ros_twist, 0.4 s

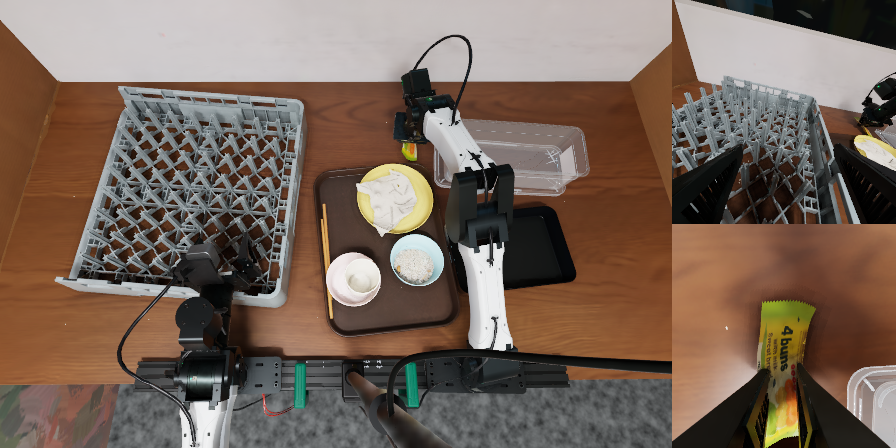R 584 -160 21, 38 -4 -92, -11 -99 0, 22. L 241 252 180, 99 2 -15, 5 -98 21, 91. Camera 10 45 900, 35 -1 -94, -1 -100 1

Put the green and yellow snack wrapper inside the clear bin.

right_twist: {linear: {x: -0.001, y: 0.000, z: 0.209}, angular: {x: 0.28, y: -0.29, z: -0.38}}
right_gripper: {position: 0.000}
left_twist: {linear: {x: 0.000, y: 0.000, z: 0.000}, angular: {x: 0.00, y: 0.00, z: 0.00}}
left_gripper: {position: 0.091}
